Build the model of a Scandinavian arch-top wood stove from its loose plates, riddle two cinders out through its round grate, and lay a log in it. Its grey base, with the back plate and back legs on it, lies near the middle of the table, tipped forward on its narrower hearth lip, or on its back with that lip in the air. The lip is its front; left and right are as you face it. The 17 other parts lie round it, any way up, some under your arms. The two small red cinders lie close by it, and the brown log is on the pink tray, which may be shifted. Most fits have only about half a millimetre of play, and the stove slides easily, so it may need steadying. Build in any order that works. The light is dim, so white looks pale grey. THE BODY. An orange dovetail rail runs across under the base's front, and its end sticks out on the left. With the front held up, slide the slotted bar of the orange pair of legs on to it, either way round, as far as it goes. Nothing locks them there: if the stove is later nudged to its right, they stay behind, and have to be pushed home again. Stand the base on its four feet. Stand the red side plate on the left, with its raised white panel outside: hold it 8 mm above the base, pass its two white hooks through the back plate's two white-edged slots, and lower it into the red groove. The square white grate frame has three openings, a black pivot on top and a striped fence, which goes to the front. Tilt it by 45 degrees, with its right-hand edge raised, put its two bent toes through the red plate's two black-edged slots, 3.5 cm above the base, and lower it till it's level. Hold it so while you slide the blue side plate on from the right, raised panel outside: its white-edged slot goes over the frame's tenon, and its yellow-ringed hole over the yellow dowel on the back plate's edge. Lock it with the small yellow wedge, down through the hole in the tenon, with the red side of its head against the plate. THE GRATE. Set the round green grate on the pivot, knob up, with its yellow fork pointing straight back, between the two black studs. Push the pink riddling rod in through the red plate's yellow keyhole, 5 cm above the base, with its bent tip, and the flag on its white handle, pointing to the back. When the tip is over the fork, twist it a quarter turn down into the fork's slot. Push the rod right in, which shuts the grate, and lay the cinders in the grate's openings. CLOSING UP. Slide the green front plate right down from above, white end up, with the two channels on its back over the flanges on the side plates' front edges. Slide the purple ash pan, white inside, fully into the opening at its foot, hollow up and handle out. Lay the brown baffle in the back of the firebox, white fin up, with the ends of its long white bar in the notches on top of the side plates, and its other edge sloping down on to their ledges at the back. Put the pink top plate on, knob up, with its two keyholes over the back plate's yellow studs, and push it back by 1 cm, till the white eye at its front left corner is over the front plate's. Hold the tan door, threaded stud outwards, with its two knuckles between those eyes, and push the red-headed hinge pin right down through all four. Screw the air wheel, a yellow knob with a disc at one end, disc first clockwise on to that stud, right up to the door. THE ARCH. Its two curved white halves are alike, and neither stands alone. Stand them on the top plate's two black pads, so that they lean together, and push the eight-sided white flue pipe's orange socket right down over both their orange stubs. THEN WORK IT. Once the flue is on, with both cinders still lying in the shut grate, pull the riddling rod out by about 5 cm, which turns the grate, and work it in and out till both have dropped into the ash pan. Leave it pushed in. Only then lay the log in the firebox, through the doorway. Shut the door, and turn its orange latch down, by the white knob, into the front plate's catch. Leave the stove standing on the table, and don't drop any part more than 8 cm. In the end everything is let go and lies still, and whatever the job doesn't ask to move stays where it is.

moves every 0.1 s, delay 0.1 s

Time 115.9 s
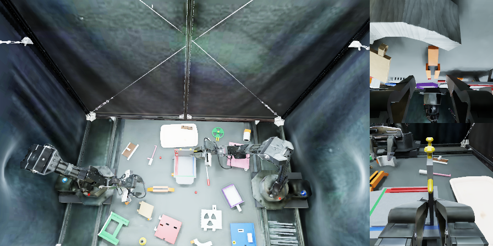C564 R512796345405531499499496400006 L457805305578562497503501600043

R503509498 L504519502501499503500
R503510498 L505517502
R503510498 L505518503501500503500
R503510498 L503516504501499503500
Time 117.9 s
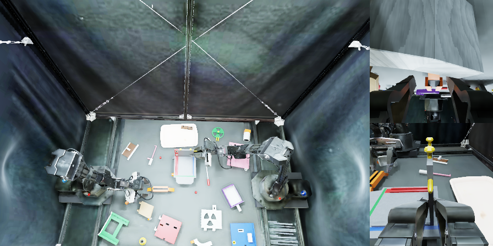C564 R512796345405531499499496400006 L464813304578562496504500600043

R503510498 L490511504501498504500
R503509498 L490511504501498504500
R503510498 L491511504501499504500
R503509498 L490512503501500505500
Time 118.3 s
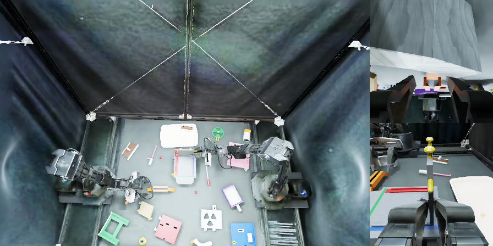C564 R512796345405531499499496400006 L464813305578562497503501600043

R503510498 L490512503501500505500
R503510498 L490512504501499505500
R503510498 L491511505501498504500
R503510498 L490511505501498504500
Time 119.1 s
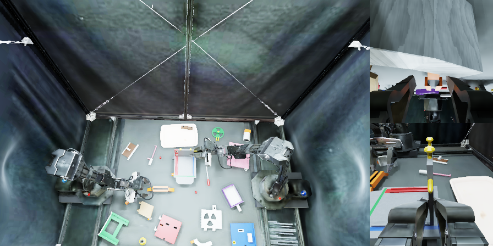C564 R512796345405531499499496400006 L464813304578563497504501600043

R503510498 L491511504501499504500
R503509498 L491511504501499504500
R503509498 L491511504501499504500
R503509498 L491511504501498504500
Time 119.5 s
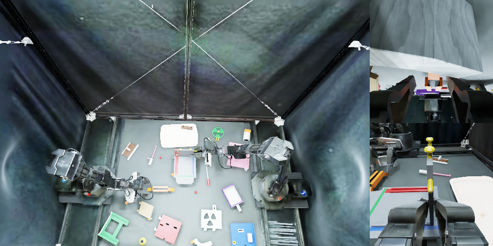C564 R512796345405531499499496400006 L464813304578562496504500600043

R503509498 L491511504501498504500
R503509498 L490512504501499505500
R503509498 L490512503501500505500
R503509498 L491511503501500504500
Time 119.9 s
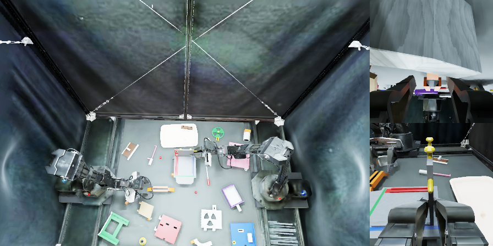C564 R512796345405531499499496400006 L464813304578563497504501600043

R503509498 L490511504501499504500
R503509498 L490511504501498504500
R503509498 L490511504501498505500
R503510498 L490512504501499505500
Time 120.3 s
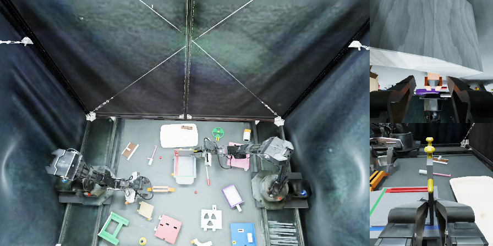C564 R512796345405531499499496400006 L464813305578562497503501600043

R503509498 L491511503501500504500
R503509498 L489513504501499505500
R503509498 L488514505502499506500
R503509498 L487515505502499506500
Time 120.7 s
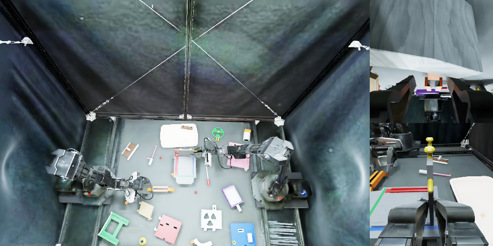C564 R512796345405531499499496400006 L464813304578563497504501600043

R503509498 L488514505501499505500
R503509498 L489513504501499505500
R503509498 L489512505501499505500
R503509498 L490511504501498504500
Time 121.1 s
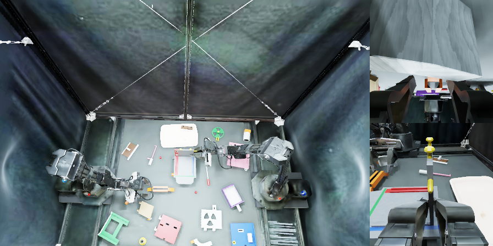C564 R512796345405531499499496400006 L463814304578563496504500600043

R503509498 L492508504501498503500
R503509498 L492508503501499503500
R503510498 L491510502501500504500
R503509498 L490510502501500504500
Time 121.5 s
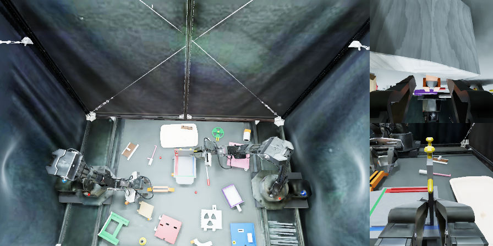C564 R512796345405531499499496400006 L464813305578563497503501600043

R503509498 L491510502501500504500
R503509498 L491510503501499504500
R503509498 L490511503501499504500
R503509498 L490511503501499504500
R503509498 L490510502501500504500
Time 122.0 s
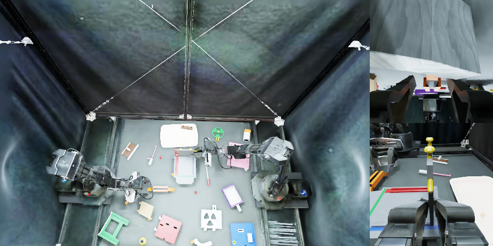C564 R512796345405531499499496400006 L464813305578562497503500600043

R503509498 L490511502501500505500
R503509498 L490511503501499505500
R503509498 L490511503501499504500
R503509498 L490510503501500504500
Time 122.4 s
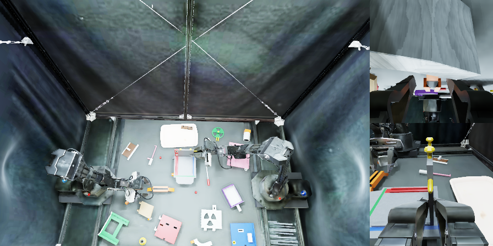C564 R512796345405531499499496400006 L464813305578563497503501600043

R503509498 L491510502501500504500
R503509498 L490511503501499505500
R503509498 L490511503501499504500
R503510498 L491511503501499504500
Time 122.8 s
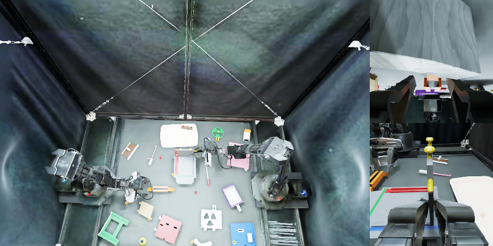C564 R512796345405531499499496400006 L464813305578563497503501600043

R503509498 L491511503501499504500
R503509498 L490512503501499505500
R503509498 L490512503501500505500
R503509498 L490511502501500504500
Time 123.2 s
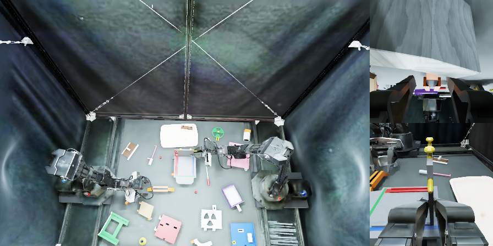C564 R512796345405531499499496400006 L464813305578563497503500600043

R503509498 L491511503501499504500
R503509498 L490511503501499505500
R503509498 L490512503501499505500
R503509498 L490511503501499504500
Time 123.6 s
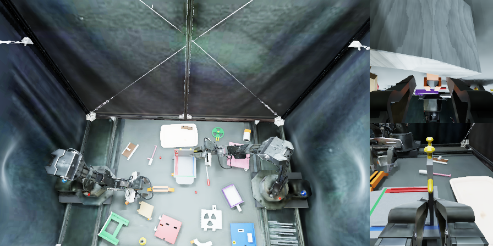C564 R512796345405531499499496400006 L464813305578563497503501600043

R503509498 L491511503501499504500
R503509498 L491511503501499504500
R503509498 L490511503501500504500
R503509498 L490511503501500504500
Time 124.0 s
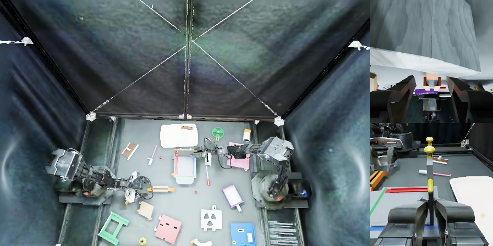C564 R512796345405531499499496400006 L464813305578562497503501600043

R503509498 L490512503501499505500
R503509498 L490512504501498505500
R503509498 L490512503501499505500
R503509498 L490512503501499505500
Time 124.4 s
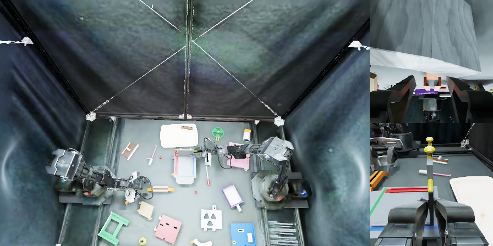C564 R512796345405531499499496400006 L464813305578562497503501600043

R503509498 L490512503501500504500
R503509498 L490511503501500504500
R503509498 L490512503501499505500
R503509498 L490512504501499505500
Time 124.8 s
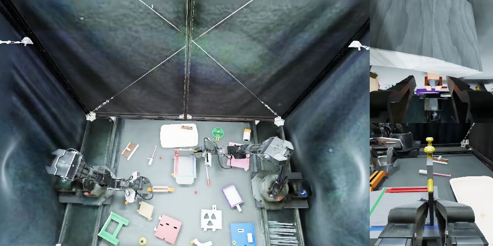C564 R512796345405531499499496400006 L464813304578562497504500600043

R503509498 L490512504501499505500
R503509498 L490511504501499504500
R503509498 L490511504501499504500
R503509498 L490511504501499505500
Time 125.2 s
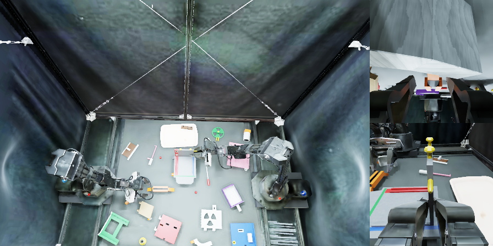C564 R512796345405531499499496400006 L464813304578562497504500600043

R503509498 L490511503501499505500
R503509498 L490511504501498505500
R503509498 L491511504501499504500
R503509498 L488506503501499504500
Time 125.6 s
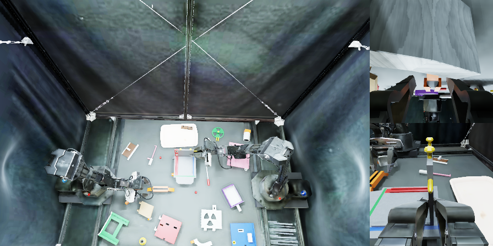C564 R512796345405531499499496400006 L463813305578563497503501600043

R503509498 L484502503501499504500
R503509498 L478497503501499504500
R503509498 L475494502501500504500
R503509498 L473489504498499506500
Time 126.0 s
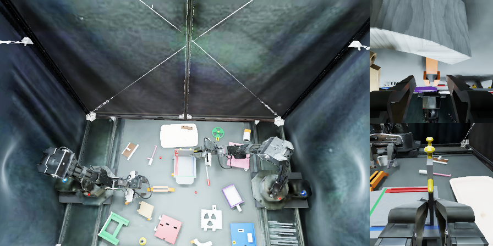C564 R512796345405531499499496400006 L460808305579562497503500600043

R503509498 L472485506495498507500
R503509498 L474483511493496511500
R503509498 L477482514493495513500
R503509498 L481479513495497518500
